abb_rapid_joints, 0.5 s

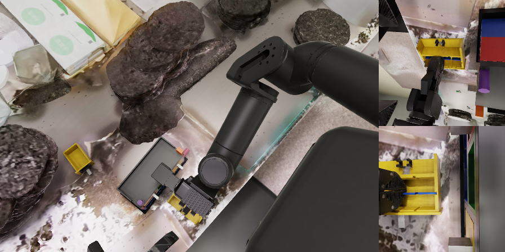R joints -59 -17 117 -102 -138 -6 -65, 204 17 26, 0 0 -100, 12 -99 0, 3. L joints -28 74 -78 -108 115 39 -12, 168 137 130, -8 -83 -55, 13 -56 82, 108. Camera 178 68 946, 22 -23 -95, -72 -69 0
T_ROB_R: MoveAbsJ [-59.4,-17.2,116.9,-101.8,-138.0,-6.5,-65.0], vmax, fine, tool0;
T_ROB_R: g_MoveTo 3.0;
T_ROB_L: MoveAbsJ [-28.5,74.3,-77.5,-107.8,115.2,38.9,-12.5], vmax, fine, tool0;
T_ROB_L: g_MoveTo 108.0;

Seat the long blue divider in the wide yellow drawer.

T_ROB_R: MoveAbsJ [-59.4,-17.2,116.8,-101.7,-138.0,-6.4,-65.0], vmax, fine, tool0;
T_ROB_R: g_MoveTo 18.1;
T_ROB_L: g_MoveTo 107.7;
